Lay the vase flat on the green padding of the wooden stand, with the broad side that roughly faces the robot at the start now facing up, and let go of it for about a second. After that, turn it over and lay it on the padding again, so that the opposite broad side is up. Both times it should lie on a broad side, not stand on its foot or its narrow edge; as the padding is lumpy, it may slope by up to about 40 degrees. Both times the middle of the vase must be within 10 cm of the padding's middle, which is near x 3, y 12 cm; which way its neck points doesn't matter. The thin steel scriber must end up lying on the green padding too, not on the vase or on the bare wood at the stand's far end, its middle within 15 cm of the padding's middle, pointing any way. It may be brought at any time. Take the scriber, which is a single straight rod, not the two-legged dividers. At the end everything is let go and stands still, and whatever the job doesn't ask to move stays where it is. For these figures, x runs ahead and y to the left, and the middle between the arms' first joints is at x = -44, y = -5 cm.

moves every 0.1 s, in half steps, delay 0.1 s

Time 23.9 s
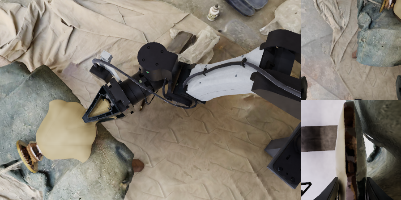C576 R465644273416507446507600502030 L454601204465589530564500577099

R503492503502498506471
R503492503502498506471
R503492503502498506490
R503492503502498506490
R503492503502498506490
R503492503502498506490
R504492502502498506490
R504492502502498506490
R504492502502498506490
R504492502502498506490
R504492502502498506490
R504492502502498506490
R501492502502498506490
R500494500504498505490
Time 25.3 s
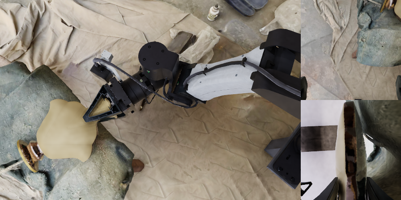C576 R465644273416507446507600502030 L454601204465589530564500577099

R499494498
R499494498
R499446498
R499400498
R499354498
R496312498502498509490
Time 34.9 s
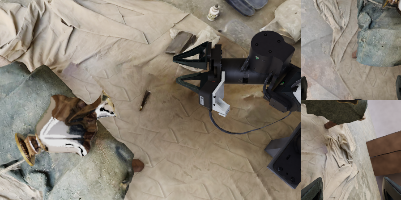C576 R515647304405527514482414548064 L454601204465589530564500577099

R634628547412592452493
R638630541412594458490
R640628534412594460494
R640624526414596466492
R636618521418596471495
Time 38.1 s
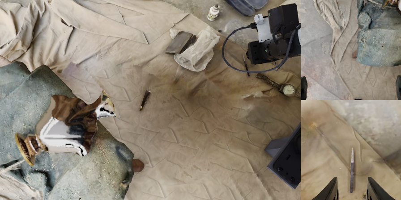C576 R582704336492595529598502520032 L454601204465589530564500577099

R509514468488502495500
R507510475489500496500
R506510476489500496500
R506510476490500498500
R506508479492500497500
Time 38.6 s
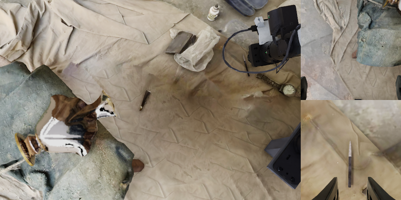C576 R583705334494596526598501519032 L454601204465589530564500577099

R504508480492500497500
R504508480492500497500
R504508480493500498500
R504508480493500498500
R504508480493498498500
R501514480493500498500
R501520480493500498500
R501524480493500498500
R501524483493502498500
R499522487
R499518487
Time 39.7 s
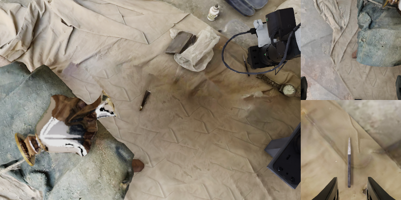C576 R583708333495597524598501518032 L454601204465589530564500577099

R498518491
R498518494
R496522493
R496522493499500498500
R495518497
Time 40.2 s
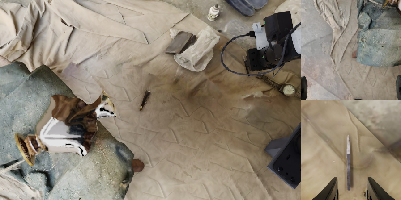C576 R584711332495597523599501516032 L454601204465589530564500577099

R495518497
R495520497499500498500
R495520494
R495518497
R495518497
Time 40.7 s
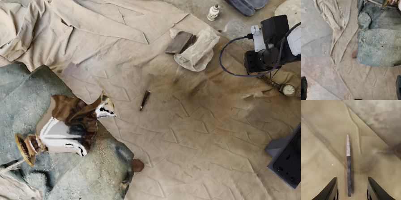C576 R583715332495597523599501515032 L454601204465589530564500577099

R496518498
R496518495
R496518495
R495520497
R495518497
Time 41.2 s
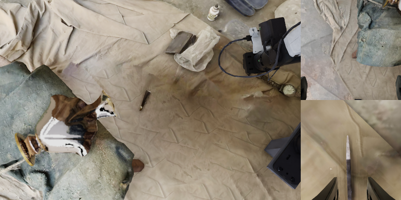C576 R583718332496597523599501515032 L454601204465589530564500577099

R496518495
R496518495
R496516495
R498516494
R500500500500500500500
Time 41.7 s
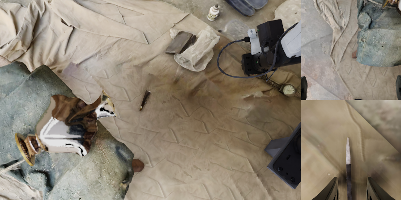C576 R583720332495597524599501515032 L454601204465589530564500577099

R500500500
hold
hold
R499504496499500498490
R499508496497500500490
R499508496497500500473
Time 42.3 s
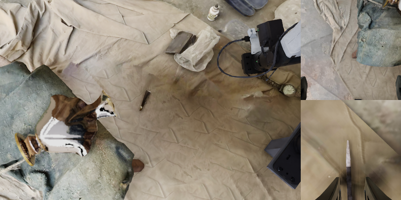C576 R583720333495597525599501515025 L454601204465589530564500577099

R500508494497500500477
R501506492497500500492
R501506492
R501506492
R501506492
R501476492
R501446492
R501406492
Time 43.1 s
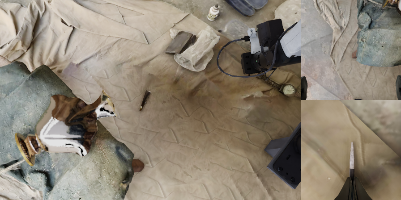C576 R583720333495597524599501514004 L454601204465589530564500577099

R500378497
R501414492
R504462475490498498497
R507502462483498496497
R506506468487498498497
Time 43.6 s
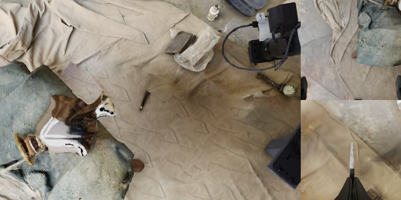C576 R582703336495596529599501514004 L454601204465589530564500577099

R504502478492498499497
R503502482494498500497
R501502483
R501502483
R500500484
R501500483
R501500483
R500500484
R501500486
R501500486
R501500486
R501500486
R501500486
R501500486
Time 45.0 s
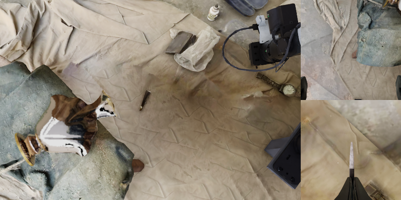C576 R583704334495597525599501514004 L454601204465589530564500577099

R501500492
R500498497
R498496501
R498496501
R498496501
R498496501
R498496501
R481468490503490500497
R463440479503480500497
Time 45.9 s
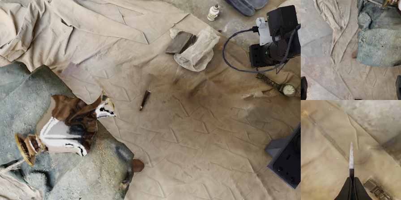C576 R583704332496597523599501514004 L454601204465589530564500577099

R436400463506464500497
R417376451506454500497
R412372431501448502497
R415378415496446498497
R415388407493444498497
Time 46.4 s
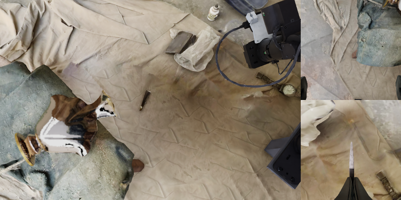C576 R568681326486594531592500539004 L454601204465589530564500577099

R407388406494442500497
R403390402496440501497
R403394399496440501497
R403398396497438503497
R402402395498438504497
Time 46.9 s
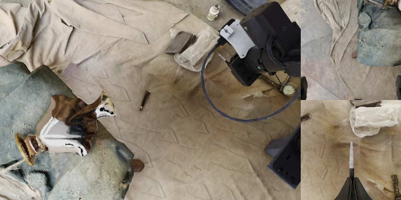C576 R547658309473593524568501573004 L454601204465589530564500577099

R398404393501438507497
R395404393501438510497
R391410394501440510497
R389422395501442507497
R386438398500446506497
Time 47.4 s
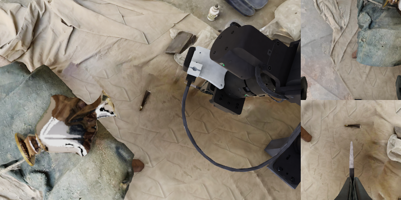C576 R525639287459591511530502595004 L454601204465589530564500577099

R385446396501448507497
R382454399501454507497
R376462399501456507497
R374478403501464507497
R374492406499470508497
